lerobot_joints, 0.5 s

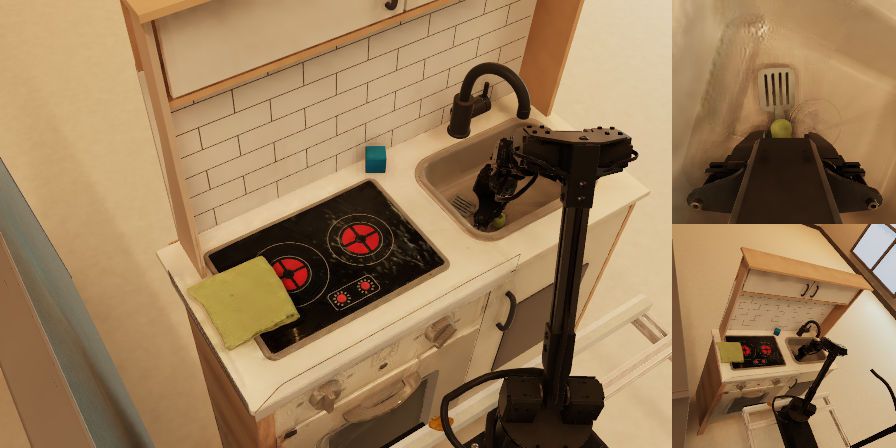R joints -32 31 17 8 24 -62, 322 -201 -45, 25 -14 -96, 35 -91 23, 38. Camera -195 376 799, 55 -33 -76, -50 -86 1
{"j1.pos": -32.4, "j2.pos": 30.6, "j3.pos": 17.5, "j4.pos": 8.4, "j5.pos": 23.9, "j6.pos": -61.6, "grip.pos": 68}

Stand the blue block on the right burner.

{"j1.pos": -30.5, "j2.pos": 21.3, "j3.pos": 17.7, "j4.pos": 4.7, "j5.pos": 33.1, "j6.pos": -56.3, "grip.pos": 70}
